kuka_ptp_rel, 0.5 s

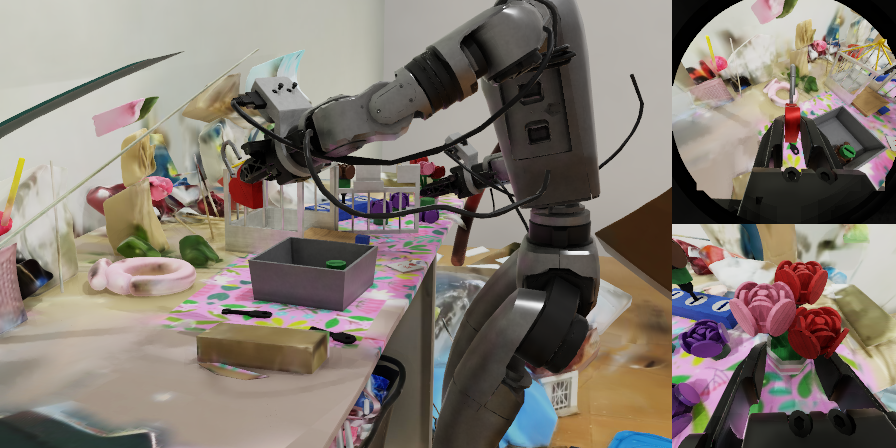R joints 11 -34 6 40 53 -37 16, 184 -376 35, 91 -25 -34, -26 -96 1, 46. L joints 10 93 -12 20 -82 -16 -45, 284 314 186, 77 -49 -42, -54 -84 0, 16. Camera -66 1226 368, 26 -94 -24, -96 -26 0

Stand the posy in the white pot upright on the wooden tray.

R: PTP_REL {A1 8.95, A2 -19.25, A3 0.55, A4 -36.45, A5 0.91, A6 21.11, A7 -23.42}
R: GRIP(0.7)
L: GRIP(0.0)
